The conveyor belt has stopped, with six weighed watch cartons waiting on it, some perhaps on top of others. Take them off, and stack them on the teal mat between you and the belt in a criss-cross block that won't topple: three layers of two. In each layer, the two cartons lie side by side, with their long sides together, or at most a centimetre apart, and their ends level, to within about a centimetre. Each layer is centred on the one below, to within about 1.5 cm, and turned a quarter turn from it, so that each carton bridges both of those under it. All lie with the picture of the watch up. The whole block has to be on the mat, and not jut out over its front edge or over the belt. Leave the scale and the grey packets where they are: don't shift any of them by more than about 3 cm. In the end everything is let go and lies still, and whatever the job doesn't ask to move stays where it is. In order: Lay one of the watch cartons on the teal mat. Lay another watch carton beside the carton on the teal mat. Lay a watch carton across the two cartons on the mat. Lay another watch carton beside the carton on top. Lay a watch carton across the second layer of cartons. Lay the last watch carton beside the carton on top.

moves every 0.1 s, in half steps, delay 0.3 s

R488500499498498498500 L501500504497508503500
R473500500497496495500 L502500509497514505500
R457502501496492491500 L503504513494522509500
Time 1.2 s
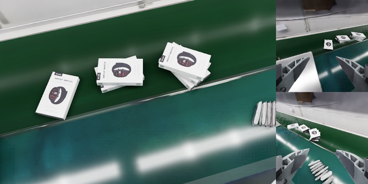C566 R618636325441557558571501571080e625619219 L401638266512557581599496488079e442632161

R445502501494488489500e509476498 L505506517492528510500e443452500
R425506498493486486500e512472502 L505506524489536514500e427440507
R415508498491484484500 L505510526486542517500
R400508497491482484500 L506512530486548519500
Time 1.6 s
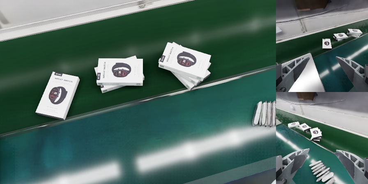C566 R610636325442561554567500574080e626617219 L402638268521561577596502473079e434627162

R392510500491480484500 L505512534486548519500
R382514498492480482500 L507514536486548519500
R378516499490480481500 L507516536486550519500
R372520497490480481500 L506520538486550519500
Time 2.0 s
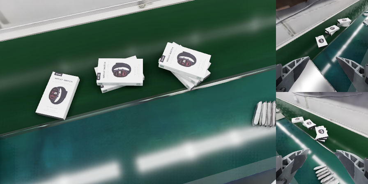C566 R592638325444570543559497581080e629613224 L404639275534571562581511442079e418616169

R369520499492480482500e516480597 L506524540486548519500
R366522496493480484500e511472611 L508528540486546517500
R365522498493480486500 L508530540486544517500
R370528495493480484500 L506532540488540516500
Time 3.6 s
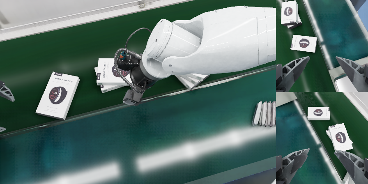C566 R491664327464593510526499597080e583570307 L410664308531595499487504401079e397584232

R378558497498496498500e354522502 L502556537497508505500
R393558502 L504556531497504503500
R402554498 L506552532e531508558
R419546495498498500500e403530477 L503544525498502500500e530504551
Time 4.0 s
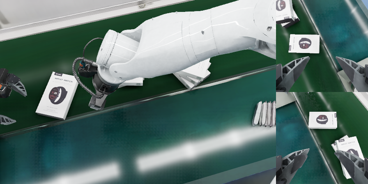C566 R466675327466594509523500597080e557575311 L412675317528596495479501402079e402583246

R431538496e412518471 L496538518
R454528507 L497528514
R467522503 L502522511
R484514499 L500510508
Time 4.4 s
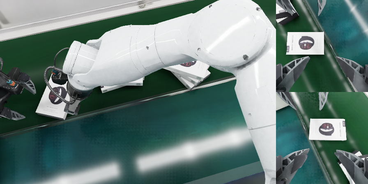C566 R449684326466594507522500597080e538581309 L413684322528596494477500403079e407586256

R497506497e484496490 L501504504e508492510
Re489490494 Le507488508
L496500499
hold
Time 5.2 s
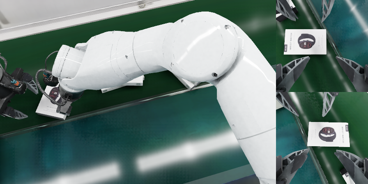C566 R445686327466594508522500597080e530583305 L413687324527596494478500403079e410587260

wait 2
R496518499 L498516500
R492534498 L496532499
R495548497 L497546495
R497552497e470526486 L499550494e514514519
R500544500e471516484 L499544494e516508520
R503534503 L493534492
R492516507 L506518493
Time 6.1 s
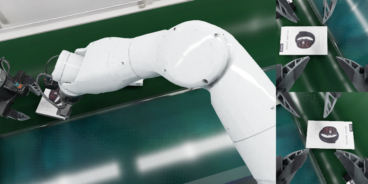C566 R443694326465594507523501597080e527587304 L414694324528596495478501403079e411590261

R481506502 L522508494
R479496504 L528502496
R477492503500498500500 L529500498e512476511
R479482504e482490488 L529490498e514472511
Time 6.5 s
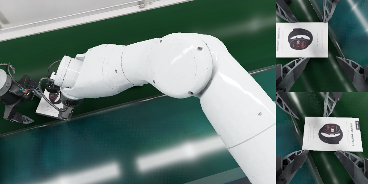C566 R442698327467594508522500597080e523589302 L415698323527596494478500402079e413590264

R479472504e490478492 L525480497
R481458504503500507500 L527470498499504496500
R481450502503500507500 L527464498499504494500
R479462504501500506500 L527478498499504494500
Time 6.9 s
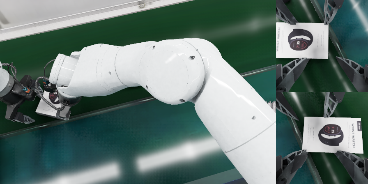C566 R442697327470595507522500598080e521589301 L415696324524597494479500402079e414586264

R479476504501500506500 L527492498499504494500
R479486502501500506500 L528500496499504494500
R479486502501500506500 L526502495499504494500
R477486501501500506500 L525502497499502494500
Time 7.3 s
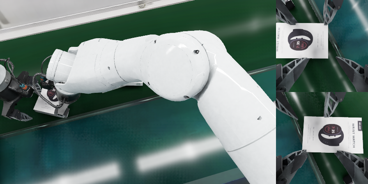C566 R442692327470595507522500598080e521585300 L415692324524597494479500402079e414583263

R477486501500500508500 L525502497499502494500
R477486501502500509500 L525502497499504494500
R479486502502500509500 L525502497499504494500
R477484501501500506500 L525502497499504494500
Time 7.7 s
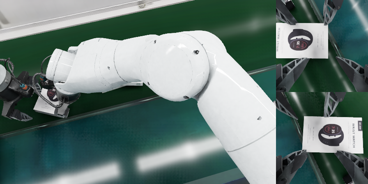C566 R443692327470595507522500598080e521585300 L415692324524597495479500402079e414583263

R477484501501500506500 L525502497499502494500
R477486503501500506500 L525502497499502494500
R477486501500500508500 L525502497499504494500
R491484494500496508500 L538498486499500494500
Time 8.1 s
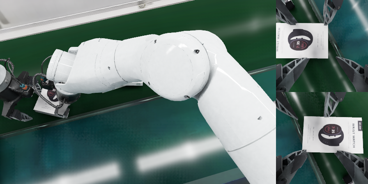C566 R443692327470595507522500598080e521585301 L415692324524597495479500402079e414583263

R503482486500494508500 L552496476499498494500
R519478476501490506500 L567492463499494494500
R527476469501488506500 L577490455499492494500
R541474460501484506500 L590488441499490494500
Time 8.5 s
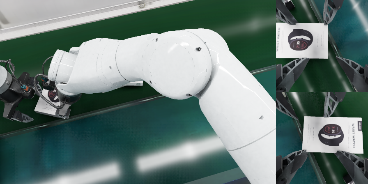C566 R445692326470595506520500598080e524582301 L417692321524597495481500402079e412580261

R549474453500482508500 L600486435499488494500
R558476447498480508500 L609486429500486492500
R563478446499480506500 L615486428500484492500
R563484444499480506500 L616490426500484492500
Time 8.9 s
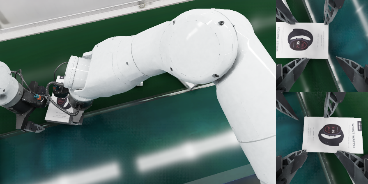C566 R457690318469595503509500600080e531574304 L430690311524597498492499400078e409574254

R563488444499480506500 L616492426502484492500
R561494441499480506500 L614496426502486492500
R561498441499478506500 L614500426499486494500
R556502446499480506500 L608502433499486494500e486534491
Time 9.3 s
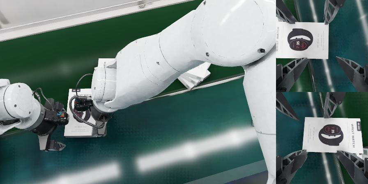C566 R473689308469595498495500600080e540565305 L448690297524597502508500400078e406571247

R552506450499482506500 L603506438502488492500e484544497
R540506455499486506500 L590506450502490492500
R531504462497488505500e525504507 L579504455502494492500
R516502473499490506500e523506507 L564500469502496492500
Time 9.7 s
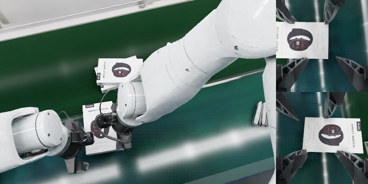C566 R488691298469595494481500598080e547562305 L465692284523597505521500402078e404574245

R507500477498494508500 L552498476501498494500
R493498486498496508500 L537496489501500494500
R483494492497498505500 L528494496501502494500
R478492495499500506500 L520492500501502494500
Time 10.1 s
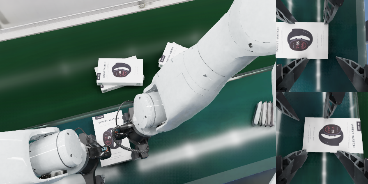C566 R497693293470595492474500597080e550561306 L474694277523597507527500404078e403580247

R478492497501500506500 L520490502501504494500
R476492497500498508500 L520490502501504494500
R476492497500498508500 L520492502501502494500
R476490499500500508500 L520492504503502495500
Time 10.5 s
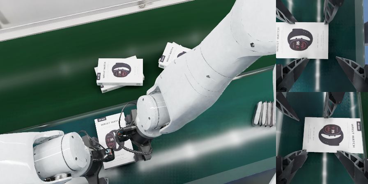C566 R497694292470595491474501597080e551562306 L475694276524597506527500404078e403581248

R476490497498500508500 L520492504503502495500
R476492497498500508500 L520492502501504494500
R476492497498500508500 L518490502501504494500
R476490497500500508500 L518490502501502494500
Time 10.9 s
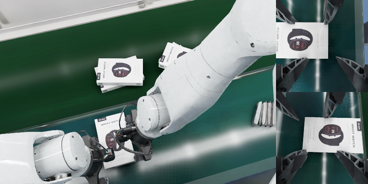C566 R498694292470595491474501596080e551562306 L475694277523597507527500404078e403581248

R476490499500500508500 L520490504504502493500
R476490499498500508500 L520492504504502493500
R476490499499498506500 L520492502503502495500
R476500497501498506500 L518500502501502494500
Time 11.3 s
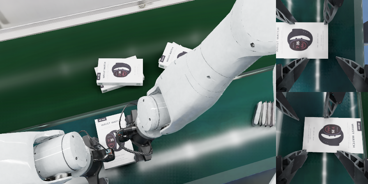C566 R498694292470595491474501597080e551562306 L475694276524597506527500404078e403581248

R476508497500498508500 L518508500501504494500
R480510498498500508500 L516512501501504494500
R482508496498500508500 L514510501501502494500
R492504498500500508500 L504508501e506488509
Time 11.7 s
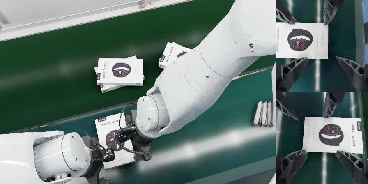C566 R498695292470595491473500596080e551563307 L475696277524597507527500404078e403581248

R502502500501500506500 L494506499e505482503
R508494502 L488496498
R512488502 L484490497
R509468506 L492468498
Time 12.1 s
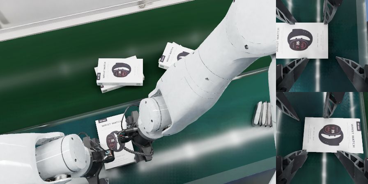C566 R498697292468594491474500596080e551564307 L475698277526596507526500403078e404580249

R503450505 L498450500
R506428518500498500500e548448477 L512430513500496498500
R513416527500494500500e560440470 L520420523502492498500
R530426562504484499500 L546428555505484495500
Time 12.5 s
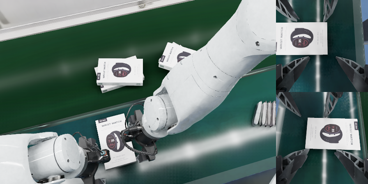C566 R500692292468594491474500596080e556559305 L473692276526596507525500403078e403576246

R551444586507476495500 L567444578506476493500
R565470610508476493500 L578470596506472493500
R570488615508474493500e536504502 L584488597506472491500
R572498615506472493500e532518511 L584498597506470491500
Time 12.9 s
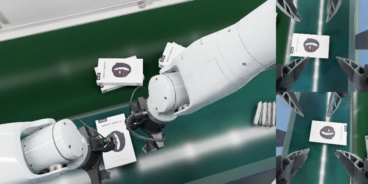C566 R507678301472595487461502592080e564550301 L481679285528596511538499407078e405573247

R571502611505472495500 L584500597506470491500
R570504613505472495500 L581500599506468493500e577504580
R573504611506472493500 L579500599506468493500e585496573
R570504613508470493500 L575498602508468493500
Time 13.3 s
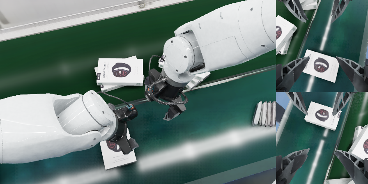C566 R521676323479597485441500581080e569551301 L497677304529593521558500418078e416576263

R571504611508470493500e515546526 L575498600508466493500
R571504611508470493500e515552528 L578500596508466493500e593506552
R563504609507470497500 L578500596508468493500e603500546
R558506602507472497500 L563500591509470498500
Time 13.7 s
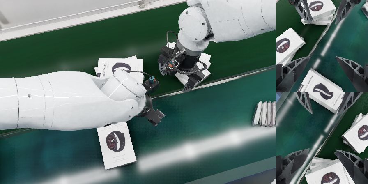C566 R536676345488598485423501564080e570557305 L512677324527591531576500435078e432578276

R556506594507476495500 L556500583509470498500
R545506575507480497500 L554500565507476495500e580504519
R536506563506482499500 L546498555505480495500e577492512
R525506546504486499500 L525498546504486499500
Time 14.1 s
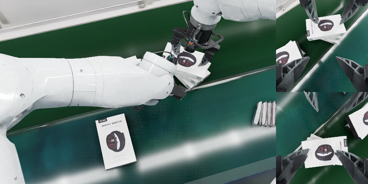C566 R548676365494599487411501546080e571567309 L526677341521588542588501453078e450579284

R517504536504490499500e506538509 L519498537504488499500
R506504518e509524504 L509500516502494500500
R499504504 L505500503e515492499
Le511490498
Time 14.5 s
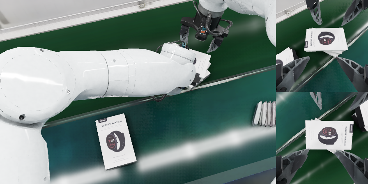C566 R554676375498599490406501535080e570574312 L533677350518587547593500464078e461580286

L499498504
hold
hold
hold
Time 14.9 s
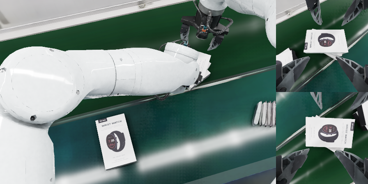C566 R554676376497599490406500535080e571576312 L534677350517587547593501464078e464580286

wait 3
R505510505 L505510507
R510520510498502500500 L509520514
R507534506 L504534511
R500540500 L501542504e524510501
R497536495 L500538502e525502499
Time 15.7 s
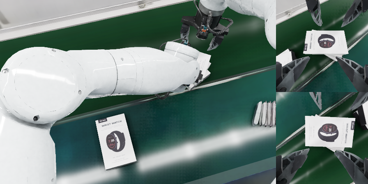C566 R555678377496599490407500536080e571578312 L535679352518587547593500464078e465581286

R497526497 L495526503
R492514490 L497510516
R487506483 L502504519
R484502480 L501494523
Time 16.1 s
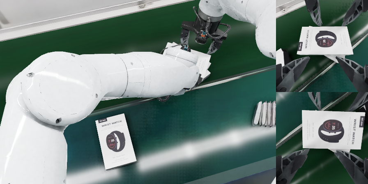C566 R555685376496599490407500537080e570582313 L535685353518587547593500464078e469583287

R486502481e513486497 L499488524500502500500e515490497
R485494483e513486497 L497478524e511480496
R483484482497498503500 L497466522506500499500
R483476484495496503500 L497454522506498499500
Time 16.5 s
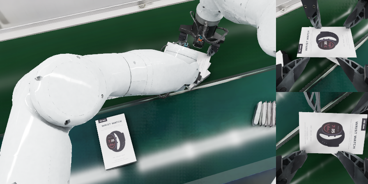C566 R554686375498600492407501537080e570581313 L536686355518588544593499463078e471584287

R485470483495496503500 L500448520507498497500
R487482485495496503500 L500458520507498497500
R487498483495496503500 L500474520506498499500
R488506481493496503500 L500482518506498499500
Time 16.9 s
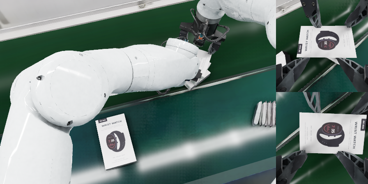C566 R554681375498600493407501538080e572578312 L536682355518588543593499462078e472581286

R487506483493496503500 L502482519507498497500
R487506483495496503500 L502482521507498497500
R487508483495496503500 L500482518506498499500
R487508483493496503500 L500482518506498499500
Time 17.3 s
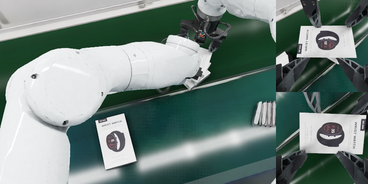C566 R554679375497600493407500538080e573576312 L536680355518588544593500462078e471579286

R487508483493496503500 L500482518506498499500
R487508483496496501500 L500482518507498497500
R487508483 L500482518507498497500
R487508483495496503500 L500482520
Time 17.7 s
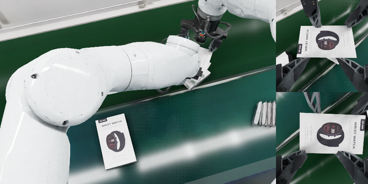C566 R554679375497600492407500538080e573576312 L536680355518588544593500463078e471579286

R487506483495496503500 L502482521
R483508466493504503500 L492484507504506499500
R476508448491510502500 L483486494502512498500
R465510425491518506500 L470488475502520500500
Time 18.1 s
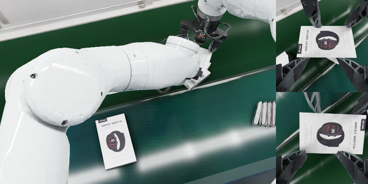C566 R554680375497600493407500537080e573575311 L536680355518588544593500463078e470578286

R457510411491522506500 L462490465502524500500
R449508391488528508500 L455492450500530502500
R444508380488532510500 L451492441500536502500
R439506371487534512500 L452492435498538502500
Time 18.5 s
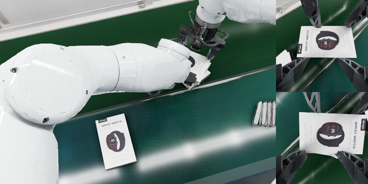C566 R551681365496600491414501550080e576570309 L530681347523589539587500450078e464574285

R438506368489536512500e548478475 L455494431498538502500
R434504367489536512500e550488478 L457494432498538502500
R430502369491534514500 L458496430498538502500
R429502373491534514500 L462498431500538502500
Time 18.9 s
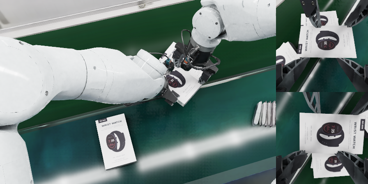C566 R543684343490599489431501572080e583564305 L518683332529592528569500428078e454567281

R429502373491534514500 L466500429498538502500
R429506381493532515500 L473504433498536500500e469488483
R432508387495528513500 L479508436498532500500e472494488
R441516404495522513500e521546508 L489516445498526498500
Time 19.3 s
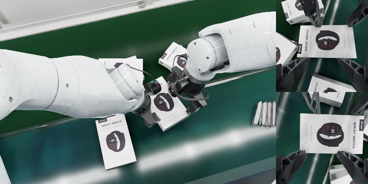C566 R534686320482598490455501589080e591564302 L507685316530594516546500411078e447562277

R445520421495516513500e514552513 L497522456501522496500
R455524450496510511500 L507526477501512496500
R466522468496502509500 L517526489499506494500
R472508486498498508500 L524512503502504492500
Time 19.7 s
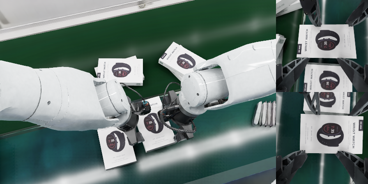C566 R526691303476597494473500596080e594570303 L499689305529595509528501404078e443561276

R473496490498496510500 L523498507502500492500
R473490492498496510500 L523492507504500493500
R473488492498498510500 L523490507504500493500
R473488490498498508500 L523490507504500493500
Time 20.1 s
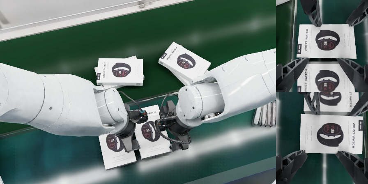C566 R526696300476597494475500597080e594575305 L498694303528596507526499403078e444563277

R473488490498498508500 L523490507504502493500
R473488492498496508500 L525490507502502492500
R473488492498496508500 L525490507502500492500
R473488492498496510500 L523490509503500495500
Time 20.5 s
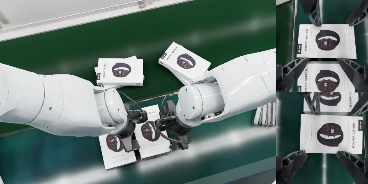C566 R526696300476597494475500597080e594575305 L498694303528596507526500403078e444563277

R473488492498498510500 L523490509503500495500
R473488492498498508500 L525490507504500493500
R475488493498498508500 L525490507504500493500
R473496494498496508500 L523498507504502493500
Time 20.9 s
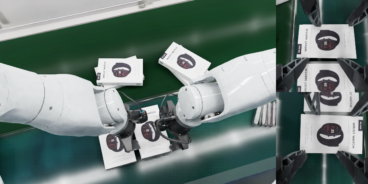C566 R525696300476597493475500597080e594575305 L498694302528596507526499403078e444563277

R473502494498496508500 L523506507504502493500
R477504495498498510500 L517510506502500492500
R478502495500498510500 L515508505502500492500
R490502498498498508500 L506506501503500495500
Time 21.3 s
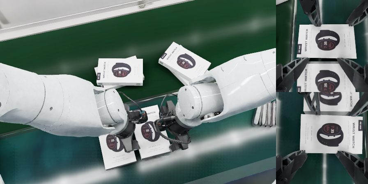C566 R525697300476597493475501597080e593575305 L498695303528596507526500403078e444564277

R502504500499500506500 L497504497
L498490498
Re492490500 L498476500
R496498499e487488503 L498468500
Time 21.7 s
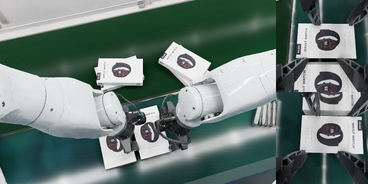C566 R525698301473596493474500597080e593576306 L498697303531595508526500403078e443565278

R494498499 L498468500e481482484
R490500498 L496478499e483488486
R484500497 L496486499
R485500495 L493490496
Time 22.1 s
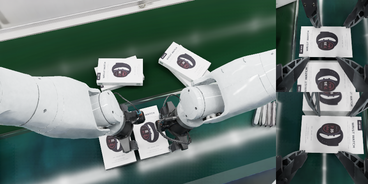C566 R525698300472596493475500597080e593576306 L497692302531595508526500404078e441563276

R485500495 L493492496
R491500496 L494496499
R494500499e487492503 L496498499
Re489492502
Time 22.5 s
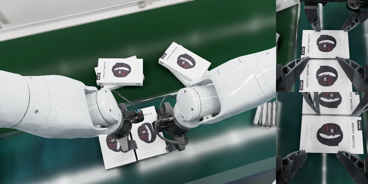C566 R522698300472596493475500597080e591576307 L496690302531595509526500403078e439561274

hold
hold
hold
hold
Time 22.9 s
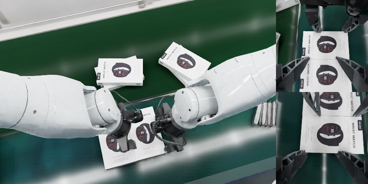C566 R521698299472596492475500597080e589575307 L496690302531595509526500403078e439561274

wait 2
R508494502 L500498500
R514490503 L500496500
R506478518 L491484514
R495468532500504502500 L484474529500504502500
